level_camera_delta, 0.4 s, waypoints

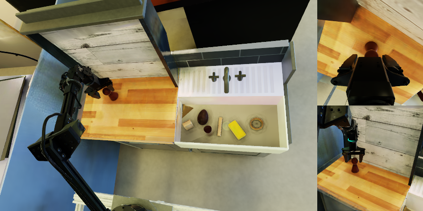R -408 630 295, -1 100 0, 91 1 41, 53. Camera 792, -29 91 31, 95 30 0

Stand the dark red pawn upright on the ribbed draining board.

R503510501500502500496
